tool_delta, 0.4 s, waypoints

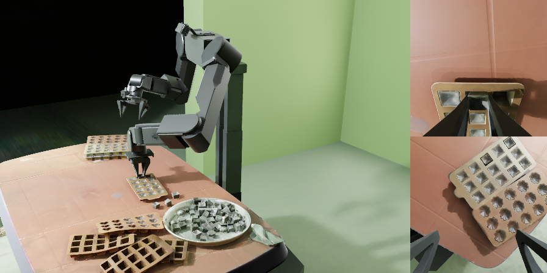R -344 659 2076, -20 89 -41, -90 0 44, 99. L -256 778 1695, 1 100 0, 92 -1 40, 22. Base. Camera 810, 0 34 94, 100 0 0

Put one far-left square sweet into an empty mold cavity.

R500500500500500500499 L499498500500500500516 B500500500
